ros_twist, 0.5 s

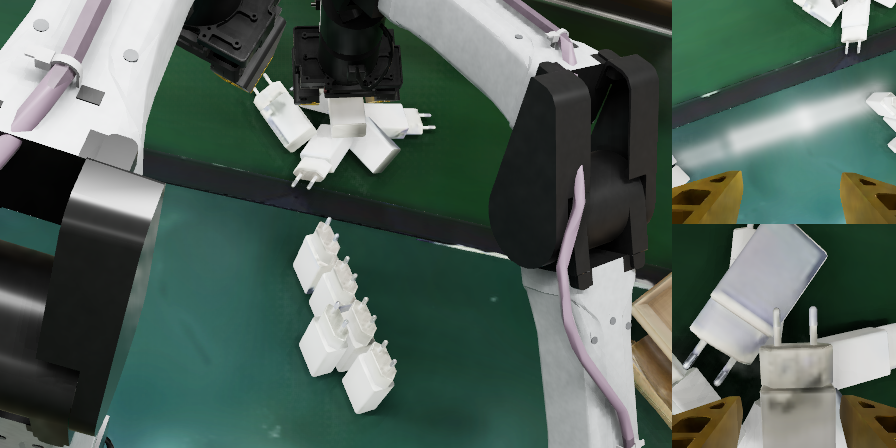R 469 14 62, 34 -18 -92, 13 -96 24, 48. L 296 164 243, 32 -9 -94, -33 -94 -2, 47. Camera -173 159 704, 58 -18 -79, 6 -96 27

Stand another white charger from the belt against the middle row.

right_twist: {linear: {x: 0.001, y: 0.000, z: 0.001}, angular: {x: 0.00, y: 0.00, z: 0.00}}
right_gripper: {position: 0.049}
left_twist: {linear: {x: 0.000, y: 0.000, z: 0.000}, angular: {x: 0.00, y: 0.00, z: 0.00}}
left_gripper: {position: 0.048}
